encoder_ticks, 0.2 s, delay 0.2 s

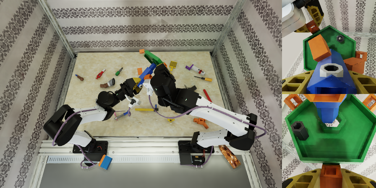R joints 64 71 77 -29 66 -107, 268 -102 412, 99 -6 -16, 16 60 78, 23. L joints -37 82 28 77 20 84, 259 14 318, 44 -82 36, 21 -30 -93, 38. Camera -173 -11 966, 49 2 -87, 0 -100 -2
2776,2857,2926,1723,2805,832,23,1622,2980,2366,2927,2278,3005,38

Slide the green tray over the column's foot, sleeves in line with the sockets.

2777,2863,2931,1698,2819,853,0,1622,2980,2366,2927,2278,3005,0
